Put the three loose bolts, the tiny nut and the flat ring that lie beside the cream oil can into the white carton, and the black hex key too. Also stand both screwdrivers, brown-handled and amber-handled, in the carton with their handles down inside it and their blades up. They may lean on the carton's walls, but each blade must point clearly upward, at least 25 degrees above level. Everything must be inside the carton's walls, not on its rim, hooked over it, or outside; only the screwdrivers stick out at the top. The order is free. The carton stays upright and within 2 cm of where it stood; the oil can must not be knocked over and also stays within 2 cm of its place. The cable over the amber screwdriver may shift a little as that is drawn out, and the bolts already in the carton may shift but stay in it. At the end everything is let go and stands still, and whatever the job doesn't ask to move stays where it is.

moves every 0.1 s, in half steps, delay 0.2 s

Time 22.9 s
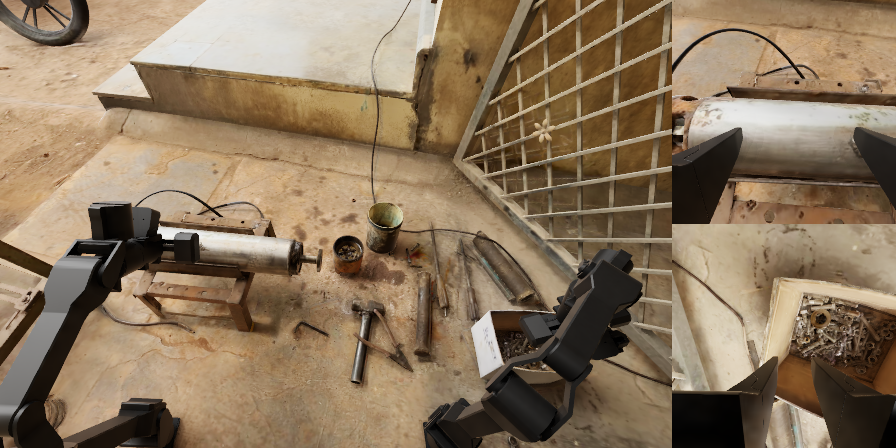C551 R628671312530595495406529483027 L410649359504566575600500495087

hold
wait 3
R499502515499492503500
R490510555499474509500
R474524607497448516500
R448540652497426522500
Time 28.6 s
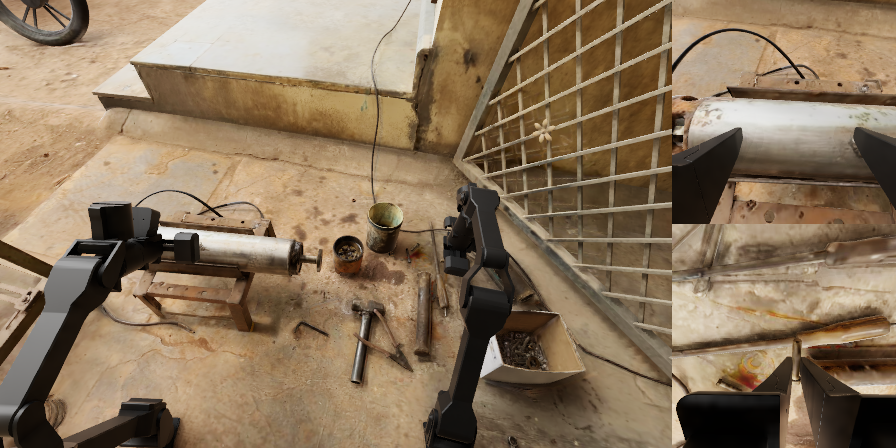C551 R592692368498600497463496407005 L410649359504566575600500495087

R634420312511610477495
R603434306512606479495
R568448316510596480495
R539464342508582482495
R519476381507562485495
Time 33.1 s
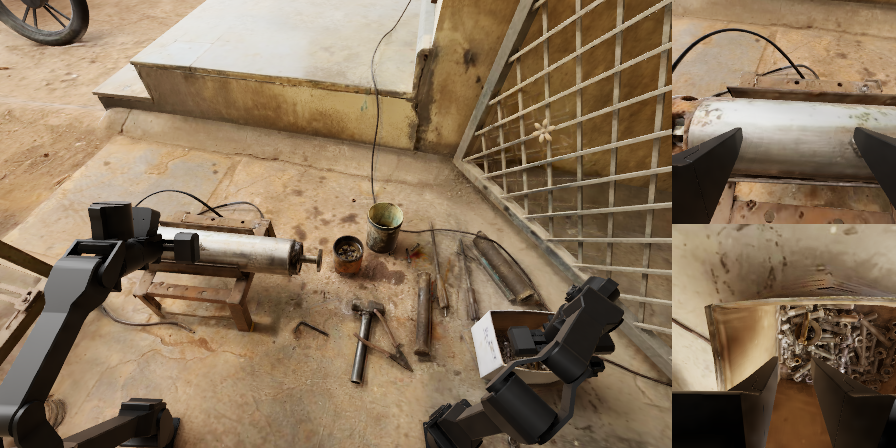C551 R628686308524597495403524503026 L410649359504566575600500495087

R491424493
R492452494
R497480497
R500494500
hold
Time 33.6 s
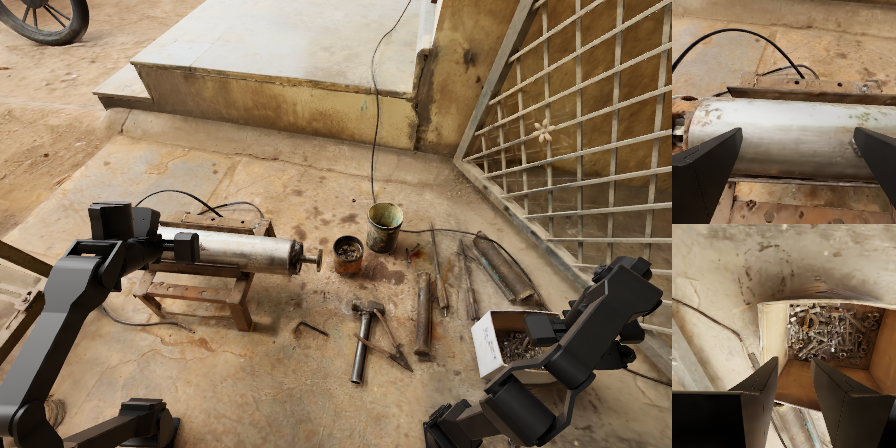C551 R626670307524597495403524503026 L410649359504566575600500495087

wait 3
R500504513
R497512550506496500500
R490524601513492502500
R473536650519490506500
R444550683520488510500
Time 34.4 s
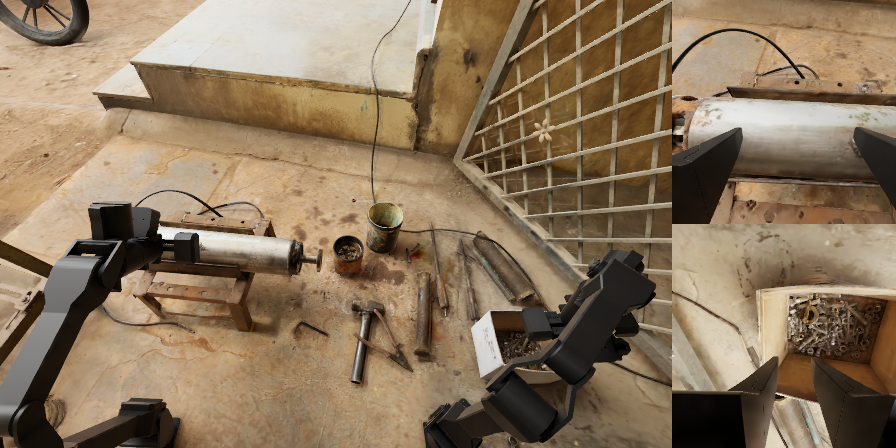C551 R626672317524597499403524502026 L410649359504566575600500495087

R411560702524486513500
R374568706522484515500
R340574695520484520500
R316576670516486522500
R311572636514486521500
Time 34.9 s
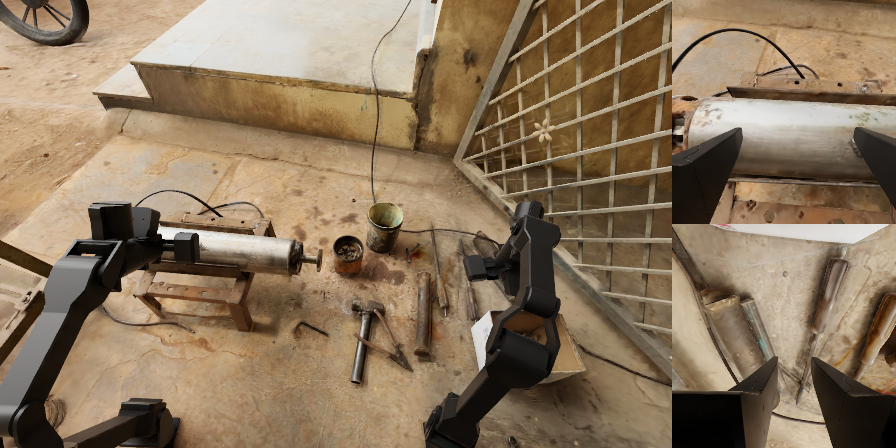C551 R600688365512598518401514493026 L410649359504566575600500495087

R325564599509488520500
R360550565506490517500
R412532534501494510500
R466512512
R496500501
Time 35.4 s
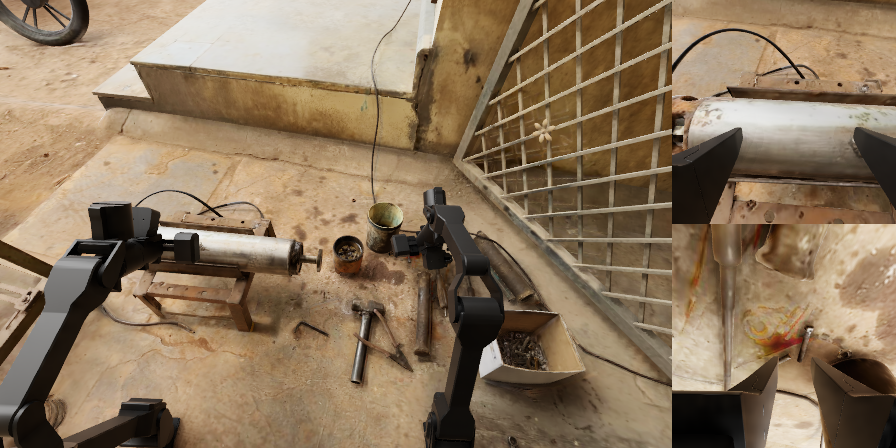C551 R562703387496597525401500485026 L410649359504566575600500495087

hold
hold
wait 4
R500512500496500499500
R500526500491502499500
R500532500489502498500
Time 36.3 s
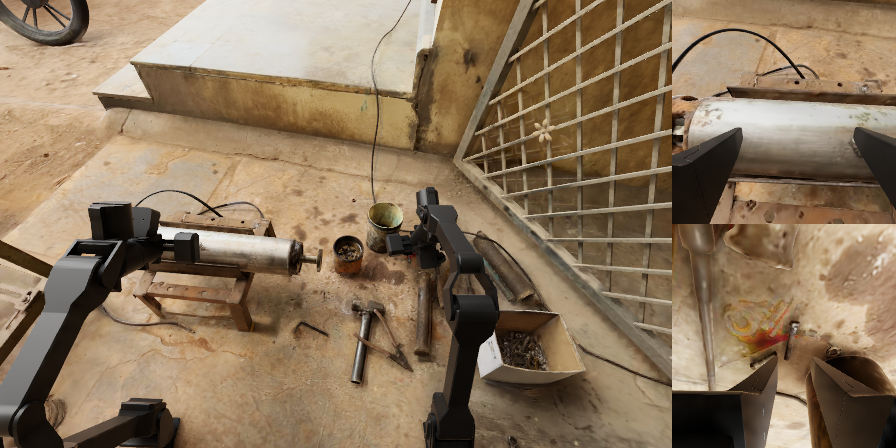C551 R561704387496597524401499485026 L410649359504566575600500495087

R501532502489500498500
R501522502491500499500
R501520502
R501522502
R503520503
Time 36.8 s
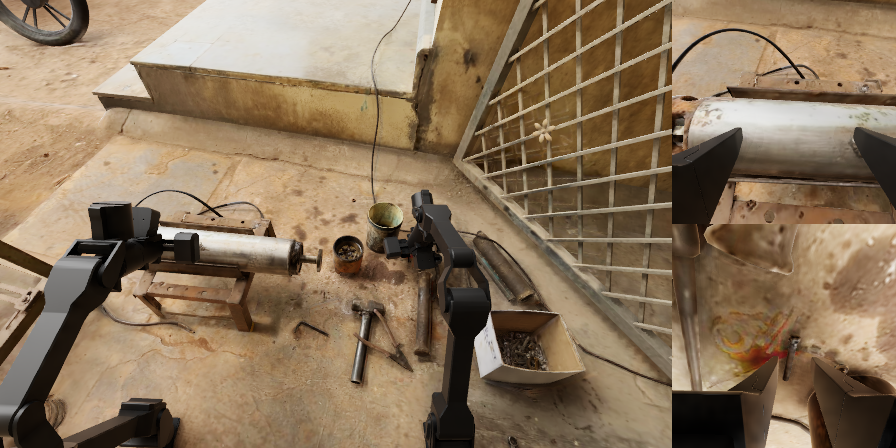C551 R561710387497599516401500485026 L410649359504566575600500495087

R501516502
R501514502
R501512502
R500510500
R500506500500500500474
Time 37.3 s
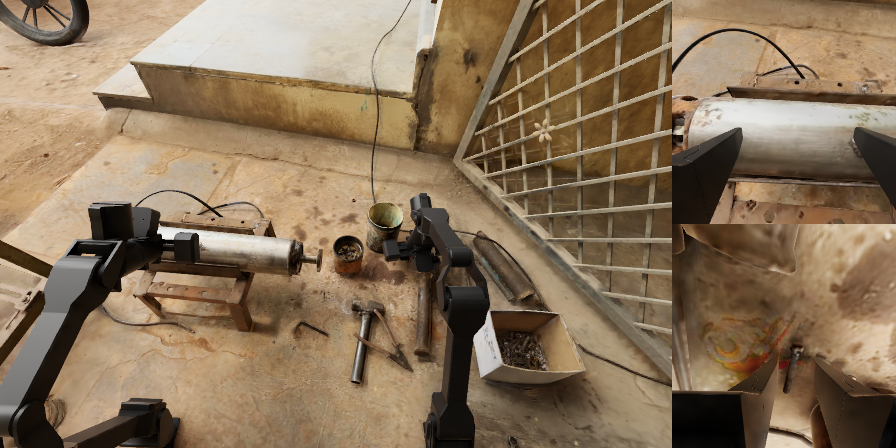C551 R561714387497599516401500485026 L410649359504566575600500495087

R502504499500500500474
R500504500500500500488
R500502500500500500495
R499504498498500501495
R501502502500500500495
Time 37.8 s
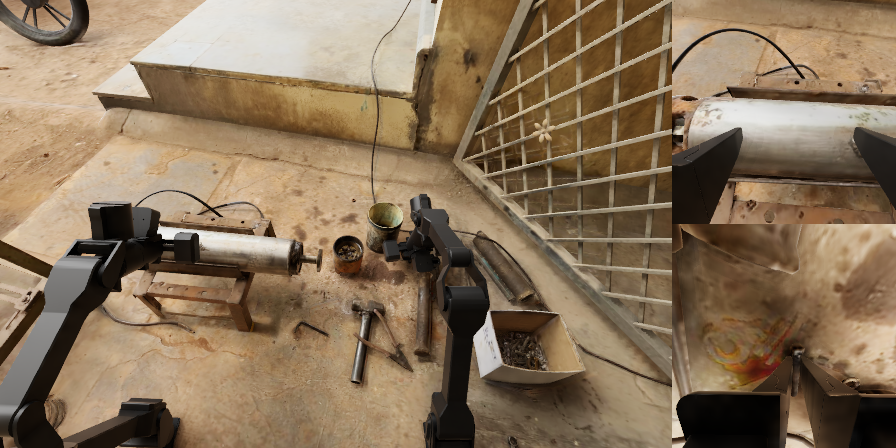C551 R561715388498599517401500486005 L410649359504566575600500495087

R499490498
R501478496
R501468496
R501464497
R501466497
R501470497
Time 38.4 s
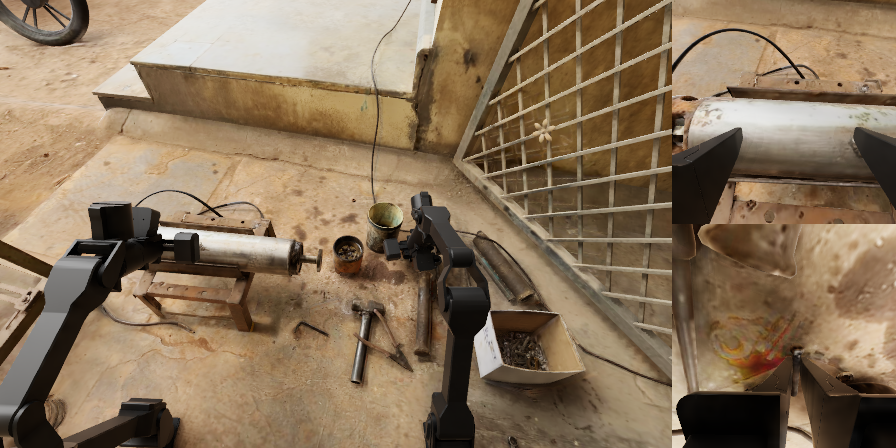C551 R561710387498599516401500486005 L410649359504566575600500495087

R500480500
R498490501
hold
hold
hold
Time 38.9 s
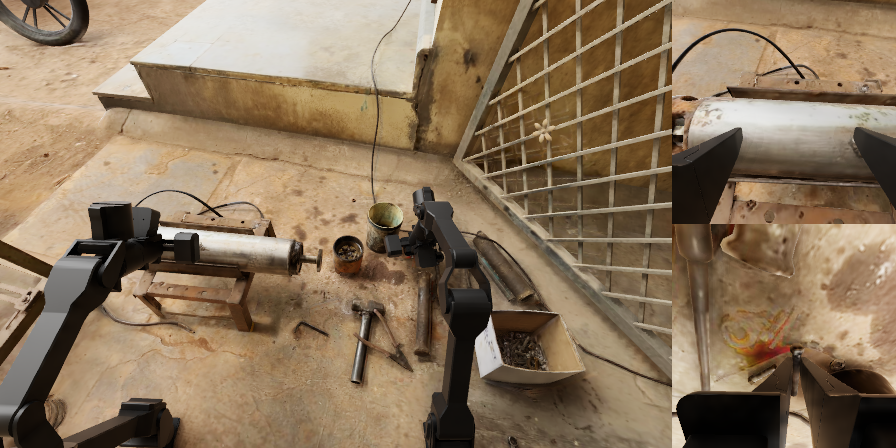C551 R561707386498599516401500486005 L410649359504566575600500495087

hold
R501496502
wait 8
R515494495
R557478482500502494495
R612456456497502486495
R656438425494504479495
R682424390493504475495
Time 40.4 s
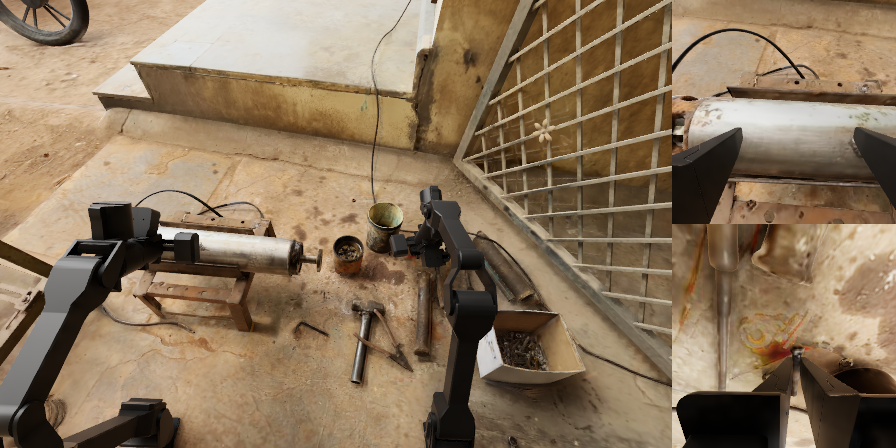C551 R572702383501599517401503487005 L410649359504566575600500495087

R686420355489504474495
R673418325482504474495
R648424307479504476495
R616430301476506479495
R578442309476506485495
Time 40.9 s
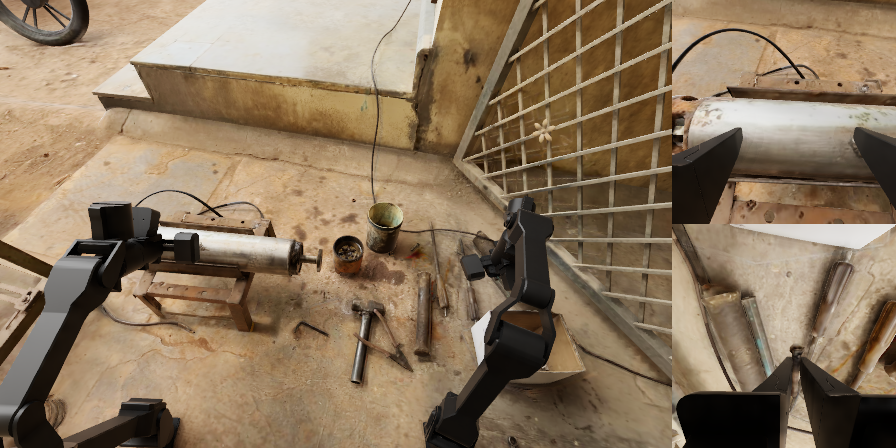C551 R616681347522597506403522488005 L410649359504566575600500495087

R544454333477504489495
R524468372483504493495
R509482425489500498495
R504494469
R500502494
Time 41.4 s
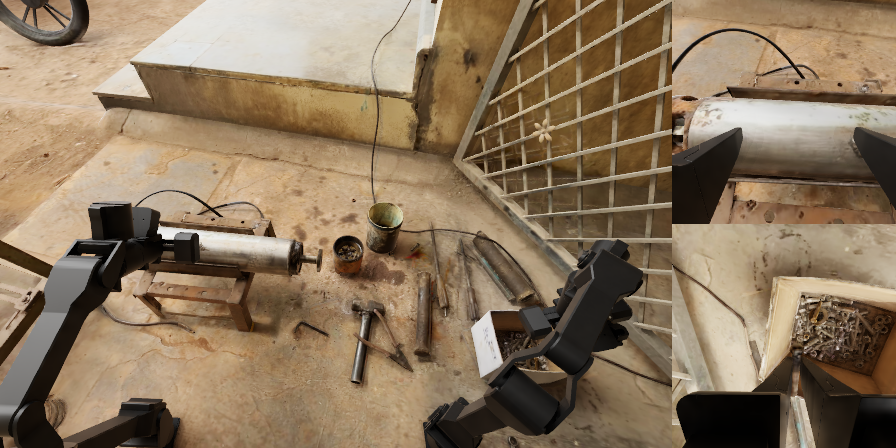C551 R628670311530595490405528487005 L410649359504566575600500495087

hold
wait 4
R503514503
R507548508
R512592509
R508622506
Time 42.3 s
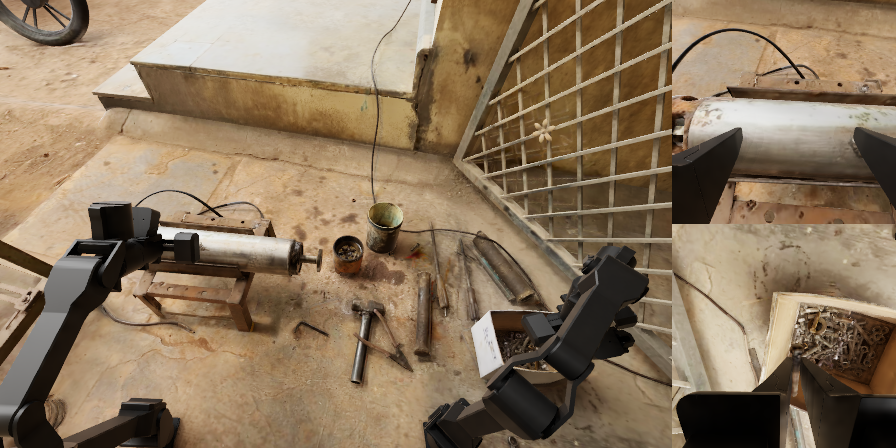C551 R628673310530595490405528486005 L410649359504566575600500495087

R499628498
R492612494
R491572493
R496530495
R500506500
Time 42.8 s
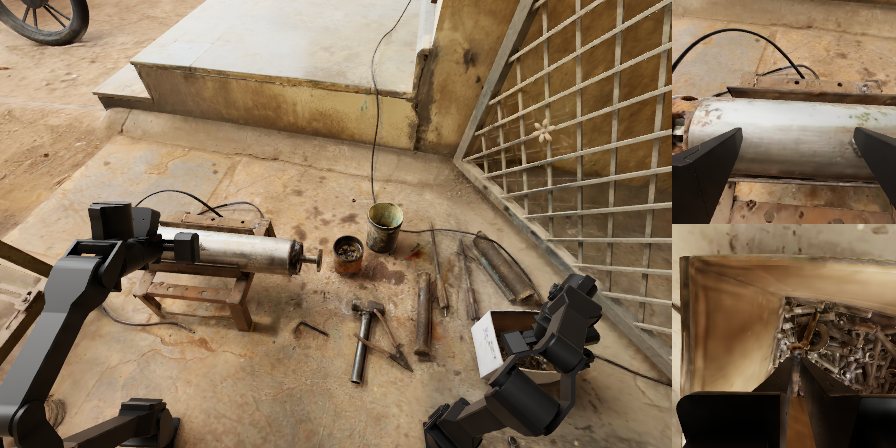C551 R628700310530595489405528486005 L410649359504566575600500495087

hold
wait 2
R500500500500500500521
R500500500500500500521
R499502498498502501518
hold
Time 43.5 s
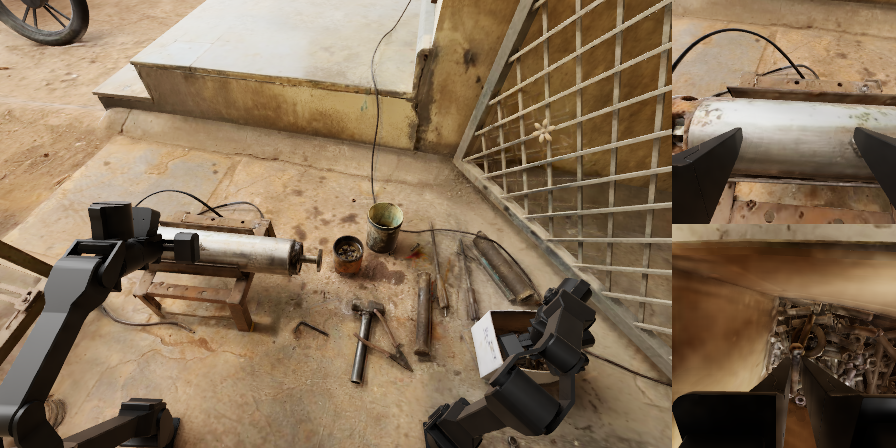C551 R628701310530595489405528486028 L410649359504566575600500495087

hold
hold
hold
hold
hold
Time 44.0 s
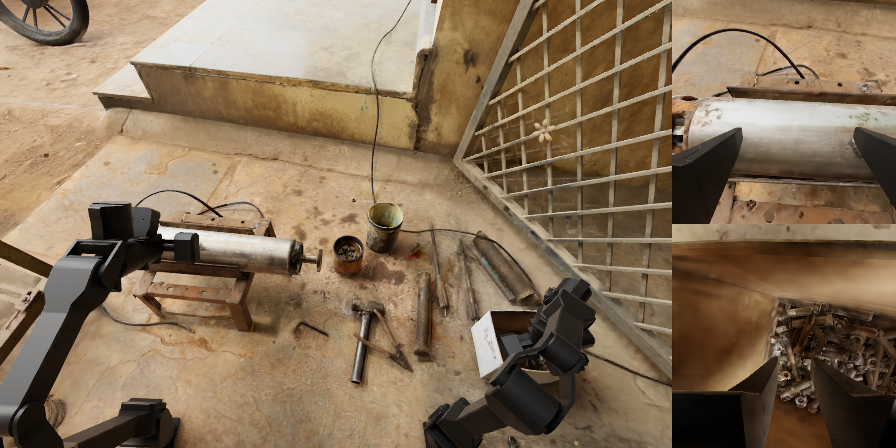C551 R628701310530595489405528487026 L410649359504566575600500495087

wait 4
R501488502
R506456504
R506420506
R503394503
R497386497
R492402490
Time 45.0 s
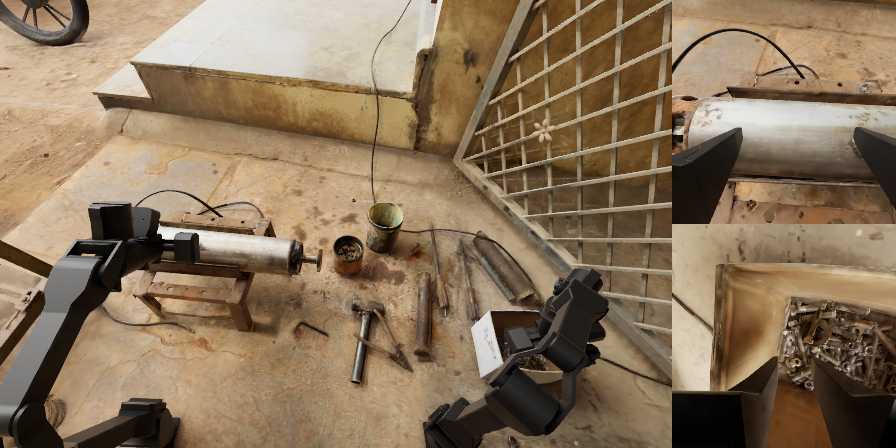C551 R629687311529595489405528487026 L410649359504566575600500495087

R490436491
R494474496
R497496499
hold
hold
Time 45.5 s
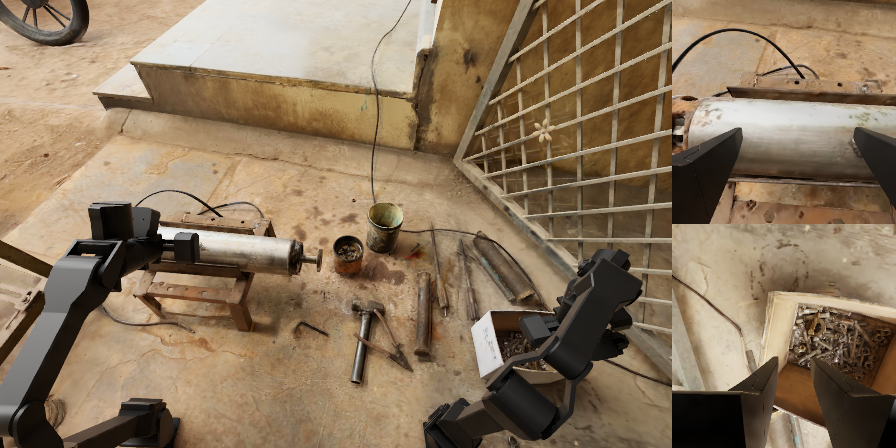C551 R628673310529595489405528487026 L410649359504566575600500495087

hold
R500502513502496499500
R498504554508488504500
R492514607512480509500
R477522657516470515500
R454534693518464521500
R420546716520458525500
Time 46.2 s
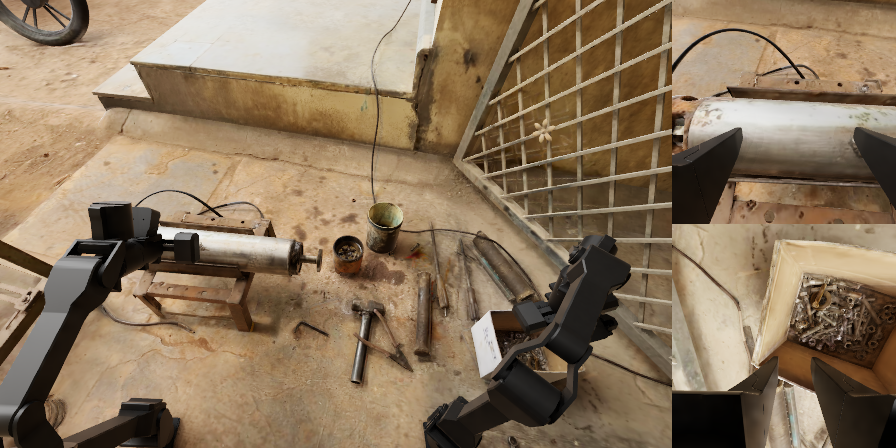C551 R626676329525597498406524477026 L410649359504566575600500495087

R386560721518456527500
R356566709516454528500
R334572684513456529500
R327572651510460528500
R337566614506466523500
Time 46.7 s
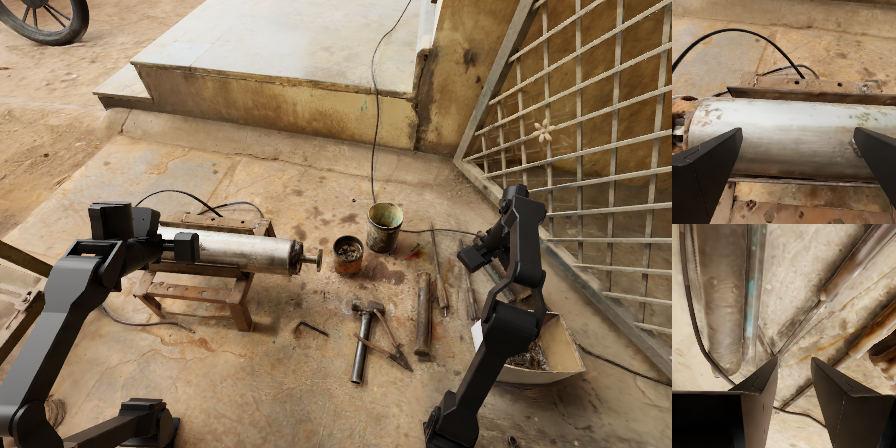C551 R596692380499599517417509445026 L410649359504566575600500495087

R368552577504474518500
R419532542502484512500
R469514515499494504500
R497502503
hold
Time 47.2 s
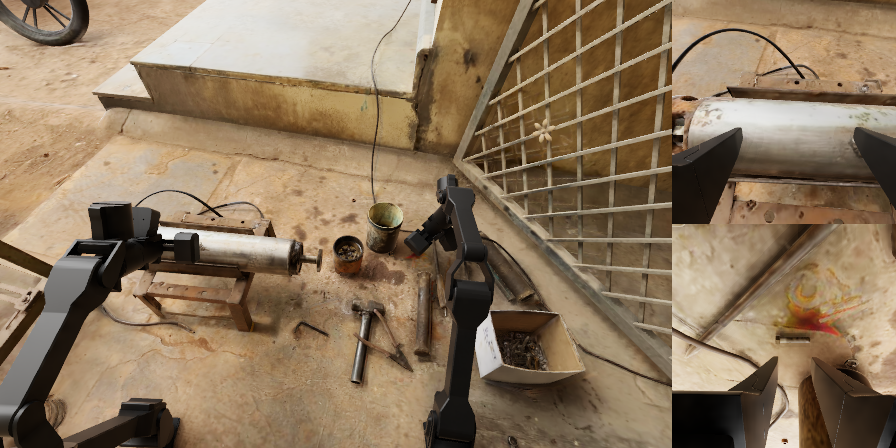C551 R569704397482597518428500431026 L410649359504566575600500495087

hold
hold
R498512501500500500524
R497524503500500500524
R499532503500500500513
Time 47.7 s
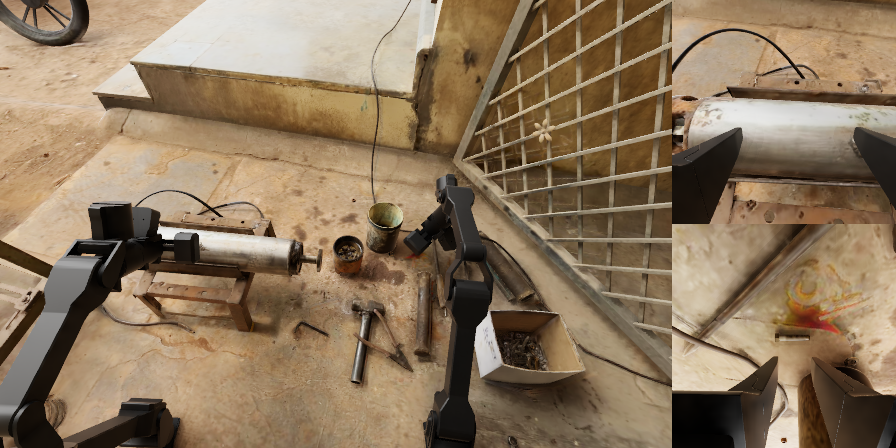C551 R569704397482597518428499431037 L410649359504566575600500495087

R499532503
R499520503
R499518503
R497522503
R499520503
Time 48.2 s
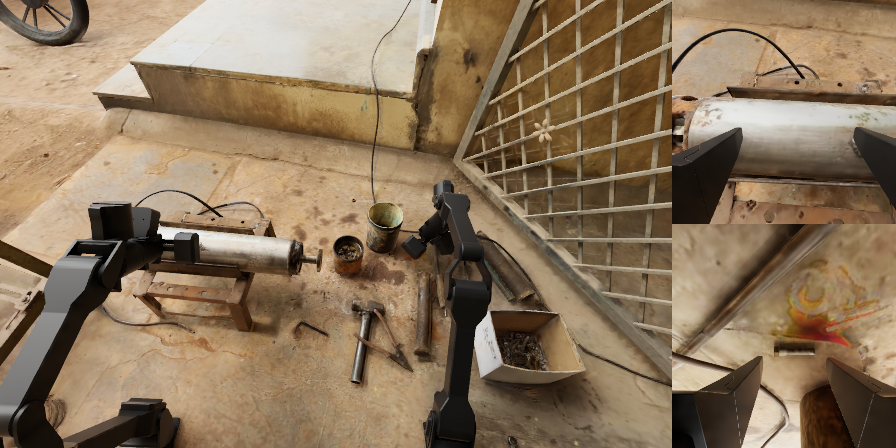C551 R568710398482597518428500431051 L410649359504566575600500495087

R499516503
R499514503
R499512503
R500508500
R500504500500502500481
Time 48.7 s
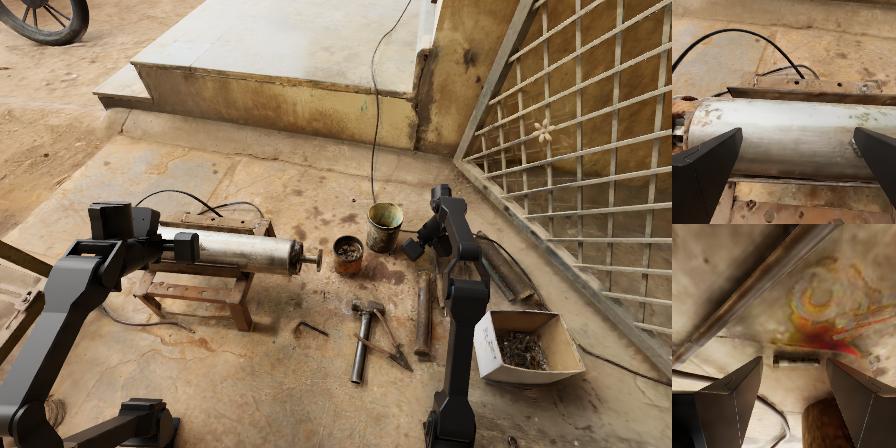C551 R568714398482597518428500431051 L410648359504566575600500495087

R500502500500502500481
R503494503502502499492
hold
hold
hold
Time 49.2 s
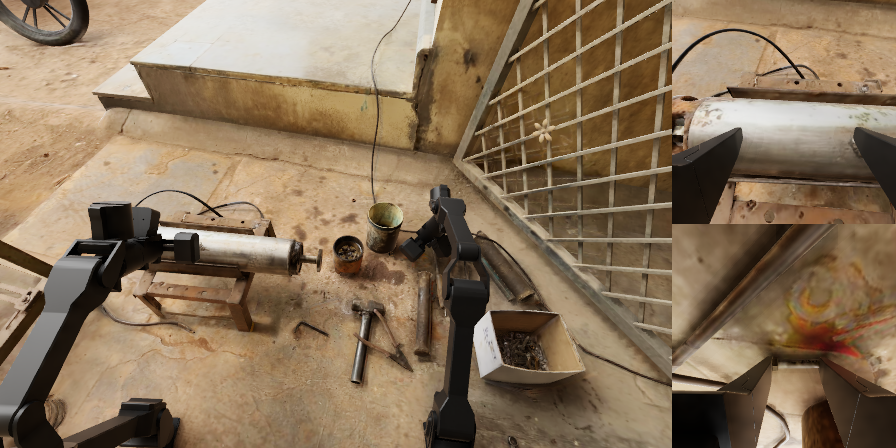C551 R568714398482597518428500431035 L410648359504566575600500495087

R499488498500500500506
R503476497
R503470497
R502468495
R504470494
R504470494
R504482499
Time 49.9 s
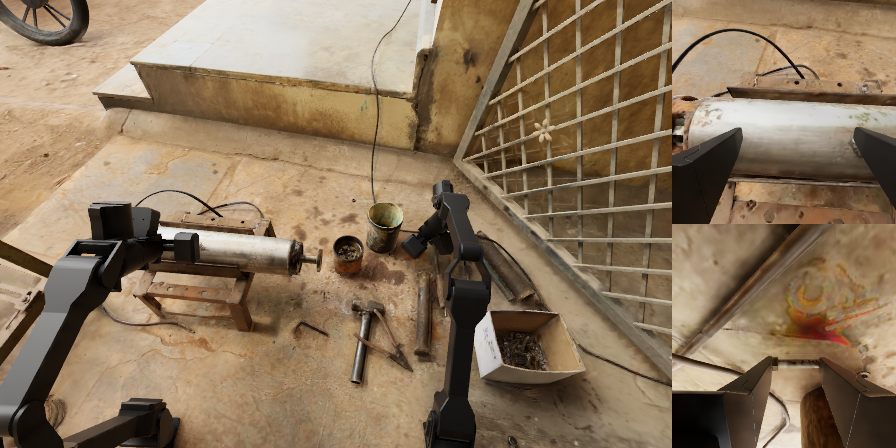C551 R568708397482597518427499431035 L410648359504566575600500495087

R503494501
hold
hold
hold
hold
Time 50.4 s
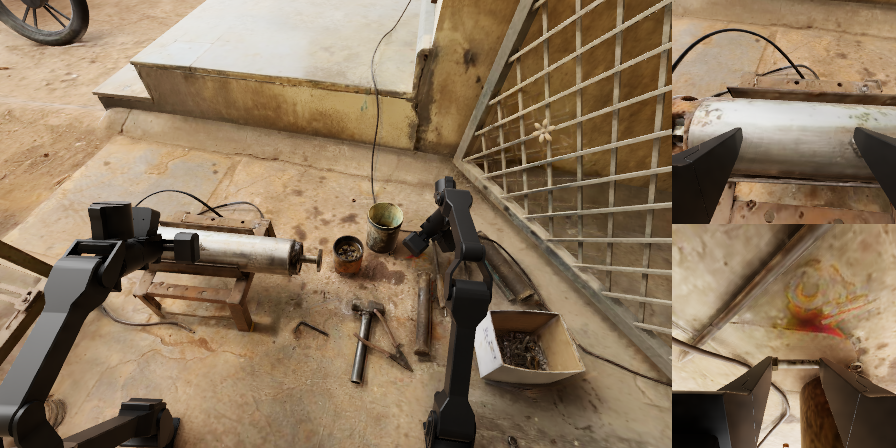C551 R569706397483597518427499432035 L410648359504566575600500495087

R514494493
R556478472499504496500
R604456440497510492500
R642440403494514489500
R660428366491516486500
R658424331487518488500
R643424305485518488500
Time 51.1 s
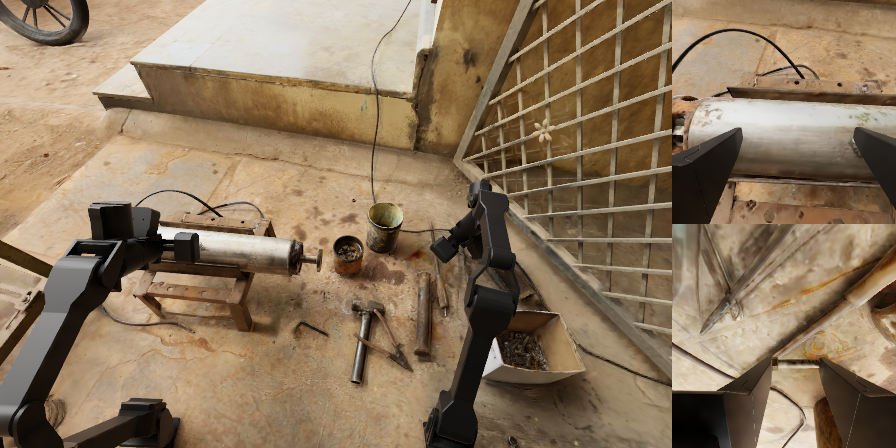C551 R595694380490598516422502438035 L410649359504566575600500495087

R614432289484518491500
R578442290484516491500
R543452306485516495500
R518466336486514497500
R502478376489510500500
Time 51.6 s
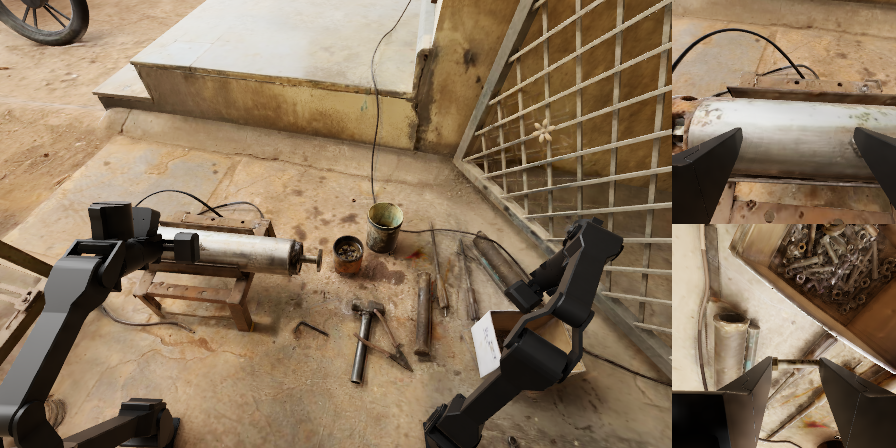C551 R621677330499600504413501450035 L410649359504566575600500495087

R497488427494506500500
R498494471
R498498494
hold
hold
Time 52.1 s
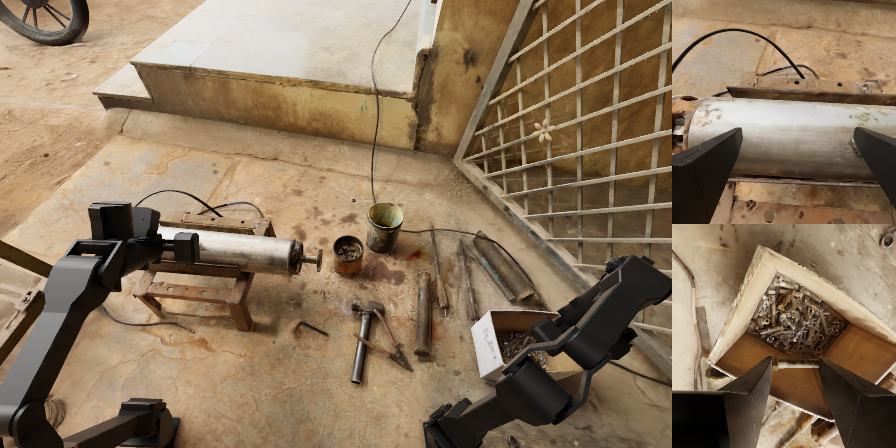C551 R622674313499600499411499454035 L410649359504566575600500495087

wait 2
R503514503
R506550506
R508590506
R503614503
R497608497
R494576496
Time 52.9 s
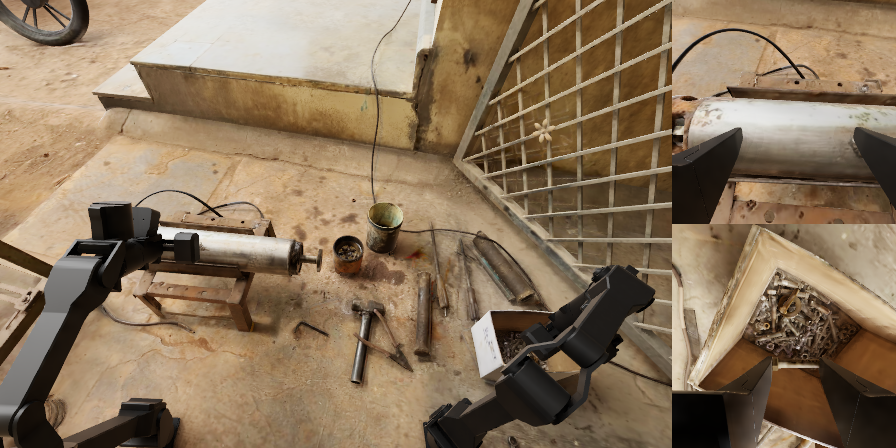C551 R622689314499600499411499454035 L410649359504566575600500495087

R497532497
R501506502
hold
hold
hold
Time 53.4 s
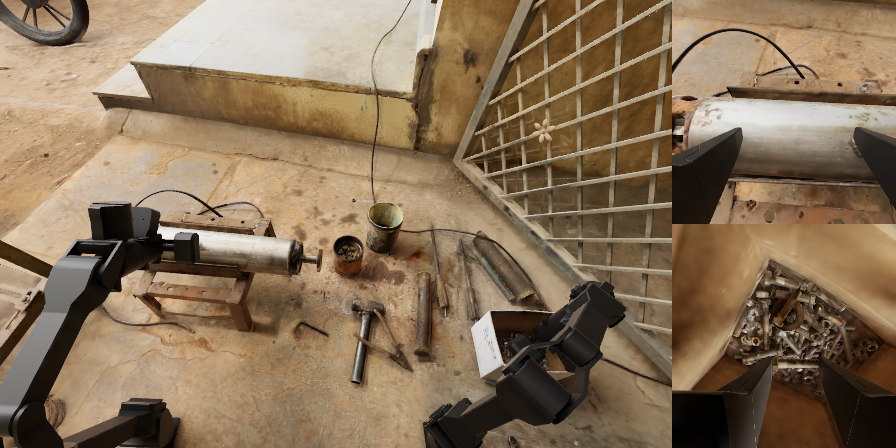C551 R621698313499600499411499454035 L410649359504566575600500495087

R502500499500500500514
R500500500500500500512
R502500499500500500506
hold
hold
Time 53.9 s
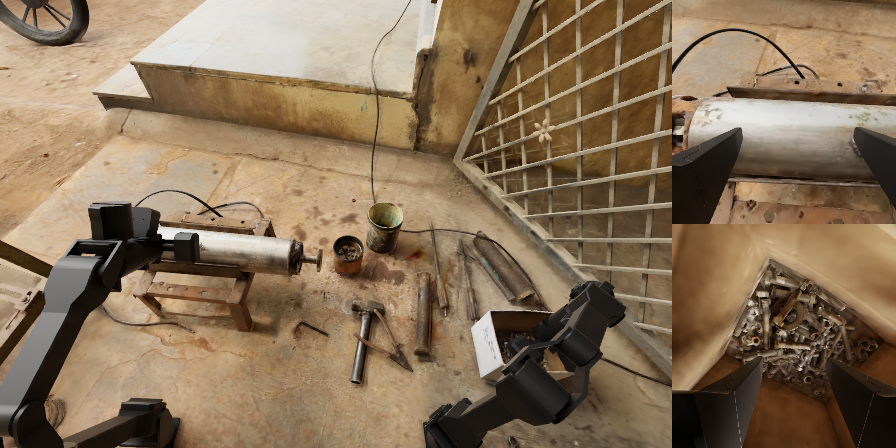C551 R621698313499600499411499454045 L410649359504566575600500495087

hold
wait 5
R501488502
R503456503
R505422502
R500404500
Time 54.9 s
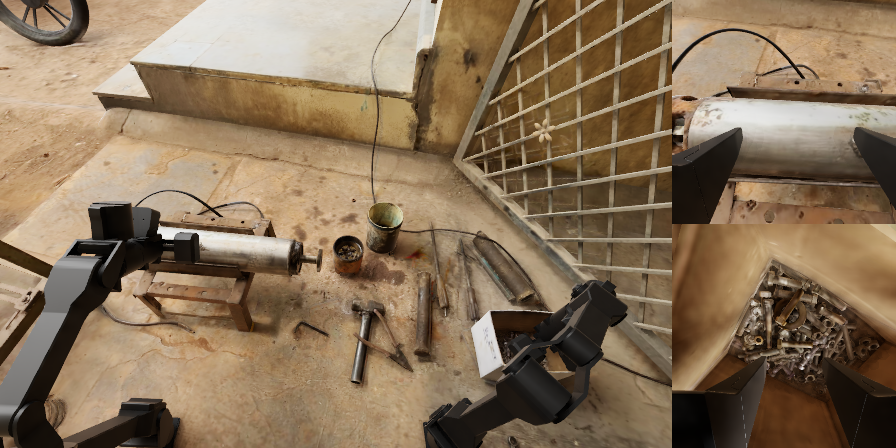C551 R622695314500600500411499454045 L410649359504566575600500495087

R495408498
R494436496
R497472497
R499494498
hold
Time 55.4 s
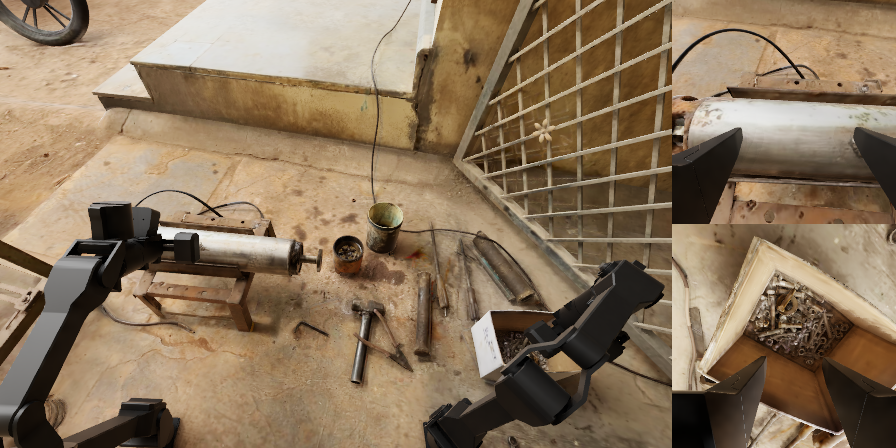C551 R622677313499600499411499454045 L410648359504566575600500495087

hold
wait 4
R494500508502492499500
R476496528502474499500
R451494552501448497500
R424492567501424497500
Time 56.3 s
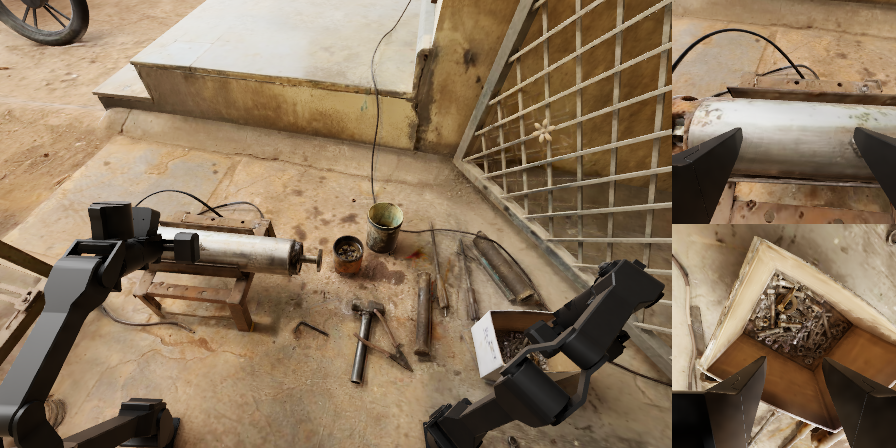C551 R620677315500600500414500448045 L410648359504566575600500495087

R401492574503408497500
R386490573505398496500
R374490564504394494500
R371490550504394494500
R379492535502402495500
